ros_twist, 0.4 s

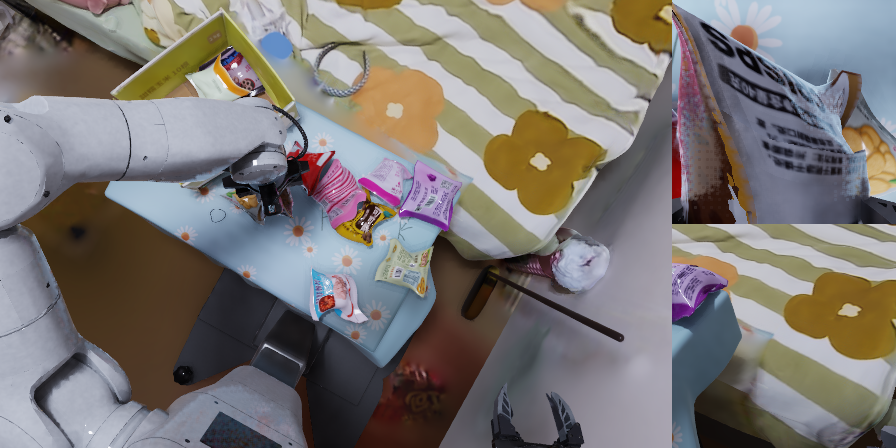R 250 -403 245, 75 32 -58, 39 -92 -1, 79. L 348 186 189, -13 -2 -99, -67 74 8, 57. Camera 314 22 1039, 4 2 -100, 49 -87 0

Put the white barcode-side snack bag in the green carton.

right_twist: {linear: {x: 0.000, y: 0.000, z: 0.000}, angular: {x: 0.00, y: 0.00, z: 0.00}}
right_gripper: {position: 0.079}
left_twist: {linear: {x: 0.029, y: 0.190, z: 0.068}, angular: {x: 0.06, y: 0.08, z: -0.96}}
left_gripper: {position: 0.053}
